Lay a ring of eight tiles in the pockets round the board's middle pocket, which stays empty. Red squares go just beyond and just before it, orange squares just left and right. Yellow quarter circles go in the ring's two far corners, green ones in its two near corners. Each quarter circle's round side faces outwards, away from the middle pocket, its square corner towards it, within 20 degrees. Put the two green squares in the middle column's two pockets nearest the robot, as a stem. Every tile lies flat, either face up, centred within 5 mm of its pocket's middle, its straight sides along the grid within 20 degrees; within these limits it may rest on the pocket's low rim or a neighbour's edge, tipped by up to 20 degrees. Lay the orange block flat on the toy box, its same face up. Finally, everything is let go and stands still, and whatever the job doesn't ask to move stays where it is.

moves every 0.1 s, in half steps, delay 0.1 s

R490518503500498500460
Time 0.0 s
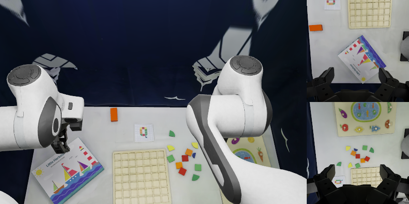C561 R551701337500600497503497400085e556613222 L435700330502600497505497400085e442614214

R483534504500494500460
R466566511502488501460
R458582514502486501463
R449598515502486501472
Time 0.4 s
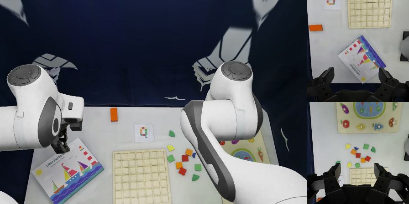C561 R547709338500600498509498400059e556611226 L435700330502600497505497400085e442614214

R447604516502484501481
R446604518502482501490
R447604516502484501500
R446602518503484499500
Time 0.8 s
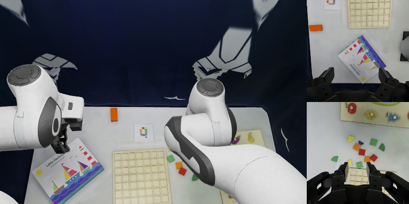C561 R536730340500600498521498402036e555607242 L435700330502600497505497400085e442614214

R446602518503484499500
R449600517502484501500
R452594518502484501500
R462576516502486501500
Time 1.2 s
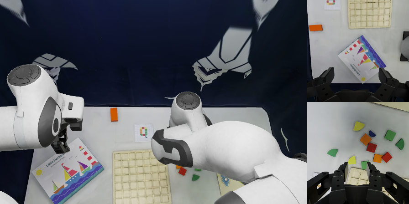C561 R525751343500600499532499405036e549606266 L435700330502600497505497400085e442614214

R467562513503490499500
R479538509
R485524505500496500500
R495508502
